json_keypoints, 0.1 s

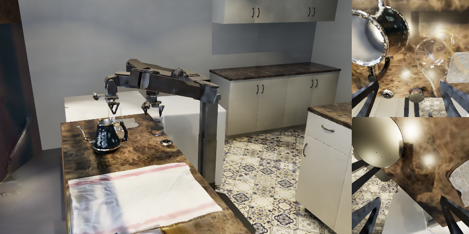R 353 -116 101, 0 -1 -100, 81 -58 1, 98. L 635 28 212, -1 0 -100, 2 -100 0, 99. Base. Camera 855 1819 811, -30 -89 -34, -95 32 0
{"right": {"points": [352.7, -113.9, 221.1, 304.7, -81.1, 100.7, 400.4, -150.1, 101.5]}, "left": {"points": [636.5, 27.5, 331.5, 636.9, -31.8, 211.5, 634.0, 87.0, 211.6]}, "base": [0.0, 0.0, 0.000]}

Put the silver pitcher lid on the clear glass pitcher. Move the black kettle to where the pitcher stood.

{"right": {"points": [344.2, -90.6, 213.7, 293.9, -58.5, 93.6, 392.7, -126.2, 93.8]}, "left": {"points": [644.5, 56.2, 329.1, 643.6, -3.9, 209.2, 643.1, 116.1, 209.1]}}
